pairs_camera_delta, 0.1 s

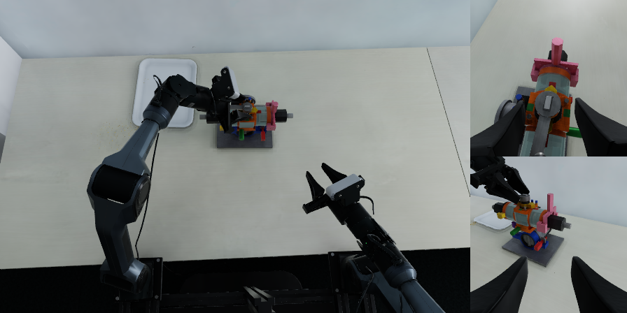R 207 40 825, -44 -73 52, 89 -42 17, 42. L 23 -134 893, 77 5 63, 22 91 -34, 56. Camera 993, 1 -34 -94

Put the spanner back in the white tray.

R: position x=+0 y=+0 z=+0 rotation rx=+0.0 ry=+0.0 rz=-0.1 grip=+1 | L: position x=+10 y=-2 z=+1 rotation rx=+0.9 ry=+0.1 rz=-0.3 grip=+1
